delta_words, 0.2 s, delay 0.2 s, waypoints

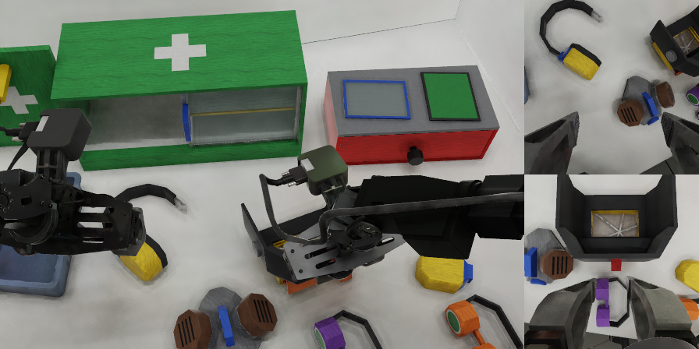R 94 685 314, -7 98 18, 93 0 37, 35. L -174 579 300, 25 90 35, 96 -20 -17, 70. Camera 826, 0 83 55, 100 0 0

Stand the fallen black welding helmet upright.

R right 2 down 22 away 6 tipaway 0 close 1 L right 0
